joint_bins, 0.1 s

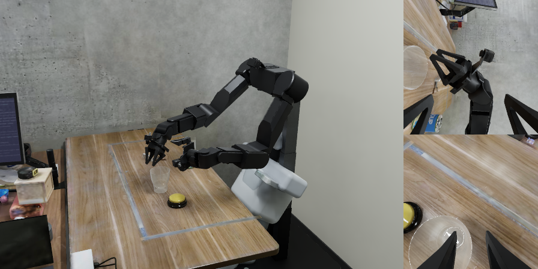R joints -56 -9 36 -38 -25 9 49, 660 79 139, 53 40 -75, 60 -80 0, 37. L joints 32 -4 19 74 81 19 -78, 575 186 225, 54 -84 -4, 6 -1 100, 92. Camera 1006 1678 870, -33 -88 -34, -94 35 0

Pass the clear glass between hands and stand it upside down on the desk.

128 128 128 129 128 128 128 97 128 128 128 128 128 128 128 235
